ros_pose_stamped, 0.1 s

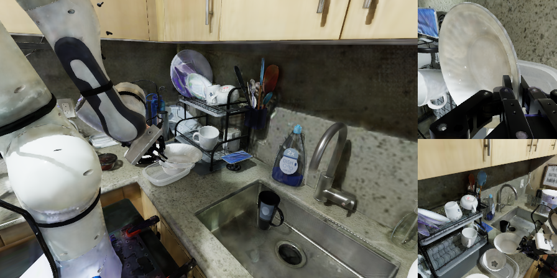R 330 211 313, 67 -1 -74, -74 8 -67, 8. Camera -11 -401 705, 63 66 -41, 74 -68 3
pose: {position: {x: 0.3300, y: 0.2115, z: 0.3132}, orientation: {x: -0.632, y: 0.688, z: -0.244, w: 0.262}}
gripper: {position: 0.0080}

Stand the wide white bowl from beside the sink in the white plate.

pose: {position: {x: 0.3301, y: 0.2914, z: 0.3072}, orientation: {x: -0.686, y: 0.628, z: -0.242, w: 0.276}}
gripper: {position: 0.0003}
